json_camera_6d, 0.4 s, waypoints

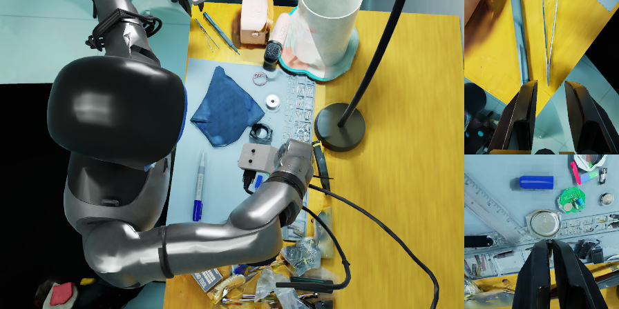R 100 50 888, -4 27 96, 28 -92 27, 5. L -84 -325 989, 18 54 82, -86 50 -14, 22. Camera 915, 0 -27 -96
{"right": {"position": [0.100, 0.050, 0.888], "rotation": [-0.959, -0.280, 0.037, 0.279, -0.921, 0.273], "gripper": 0.005}, "left": {"position": [-0.084, -0.325, 0.989], "rotation": [0.483, 0.677, -0.555, -0.857, 0.496, -0.142], "gripper": 0.022}}

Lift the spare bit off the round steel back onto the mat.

{"right": {"position": [0.064, 0.055, 0.890], "rotation": [-0.958, -0.285, 0.038, 0.285, -0.921, 0.267], "gripper": 0.000}, "left": {"position": [-0.083, -0.325, 0.989], "rotation": [0.483, 0.675, -0.557, -0.857, 0.496, -0.143], "gripper": 0.023}}
